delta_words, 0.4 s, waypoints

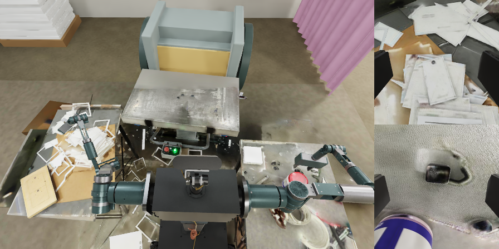R 745 1247 456, 0 100 0, 98 0 -20, 80. L -844 1139 728, -57 75 35, 52 0 85, 73. Camera 1320, -1 84 54, 100 1 0

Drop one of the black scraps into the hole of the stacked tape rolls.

R left 1 down 1 tipaway 0 close 3 L right 0 tipaway 0 open 1
